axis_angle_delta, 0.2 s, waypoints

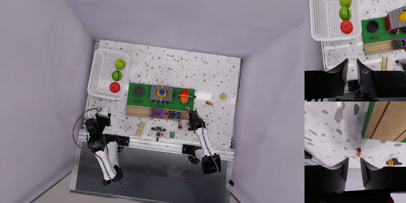R 202 -303 41, -2 -19 -98, 99 13 -4, 32. L 205 338 238, 75 -9 -65, -12 -99 -1, 25. Camera 274 52 1429, 4 1 -100, 13 -99 -1

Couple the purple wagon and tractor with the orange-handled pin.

right position: 1.0 0.2 -1.5; rotation: -0.03 -0.93 0.36 2.7; gripper: 3.2
left position: 0.0 0.0 0.0; rotation: 0.35 0.72 0.60 0.1
